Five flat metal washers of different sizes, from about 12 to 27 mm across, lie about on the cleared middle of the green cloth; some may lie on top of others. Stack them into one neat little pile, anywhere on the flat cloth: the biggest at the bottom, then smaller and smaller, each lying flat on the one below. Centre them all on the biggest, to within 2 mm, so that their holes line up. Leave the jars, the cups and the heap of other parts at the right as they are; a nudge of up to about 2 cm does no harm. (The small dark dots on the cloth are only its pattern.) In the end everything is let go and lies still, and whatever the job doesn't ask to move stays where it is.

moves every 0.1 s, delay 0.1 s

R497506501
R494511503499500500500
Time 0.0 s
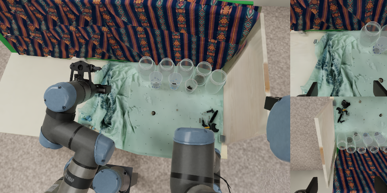C569 R575620292507588546401501514087 L437695339504588548599502490087

R486527507497500500500
R478541511496500500500
R468561517494500501500
R461576521493500501500
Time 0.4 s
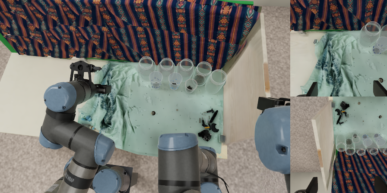C569 R572625293507589544401501514087 L437695339504588548599502490087

R454589525492500501500
R450597527492500501500
R447602528492500501500
R445604528491500501500
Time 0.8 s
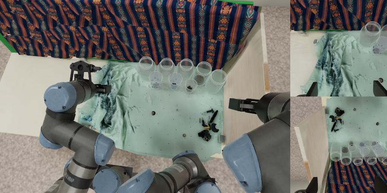C569 R562645298505592538401500514087 L437695339504588548599502490087

R444605528491500501500
R444605528491500500500
R444605527491500500500
R444605527491500500500
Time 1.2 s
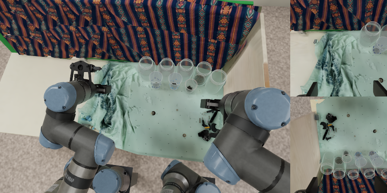C569 R550670306504595531401500513087 L437695339504588548599502490087

R444605527490500501500
R444605527490500501500
R444605526490500501500
R444605526490500501500
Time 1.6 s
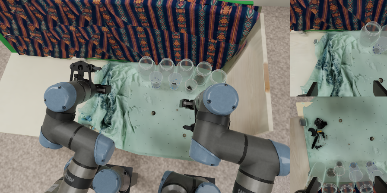C569 R537695313503597523401500513087 L437695339504588548599502490087

R445605526490500501500
R445605525490500501500
R445605525490500501500
R445605525490499501500
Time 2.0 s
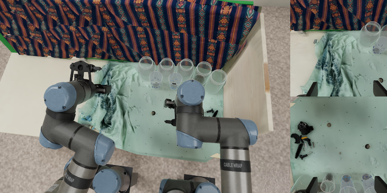C569 R523720319502599515401500513087 L437695339504588548599502490087

R446604525490499501500
R447602525491499501500
R452594522491500501500
R456586520492500501500
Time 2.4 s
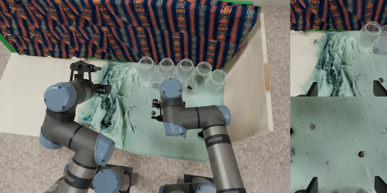C569 R511744326501600507401500513087 L437695339504588548599502490087

R465568515494500501500
R473552511495500501500
R482534507497500501500
R489520504
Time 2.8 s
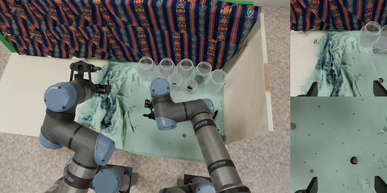C569 R502762330500600501401500513087 L437695339504588548599502490087

R494511502
R497505501
R499503500
hold
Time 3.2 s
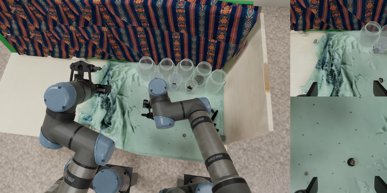C569 R500765331500600500401500513087 L437695339504588548599502490087

hold
hold
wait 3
R499504501500500500460
R498509502500500500460
